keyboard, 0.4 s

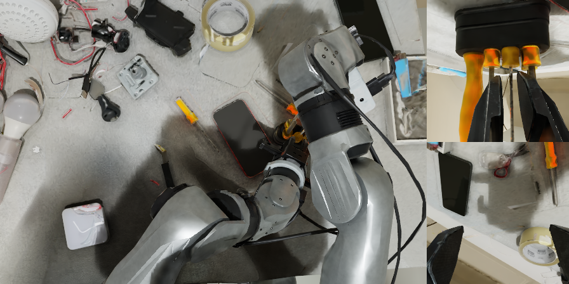R 170 659 246, 18 94 30, -83 30 -47, 74. L 146 755 137, 34 67 66, -89 0 46, 11. Camera 832, 0 98 18, 100 0 0

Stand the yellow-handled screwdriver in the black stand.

L> a8 r11 s14 q1 x1
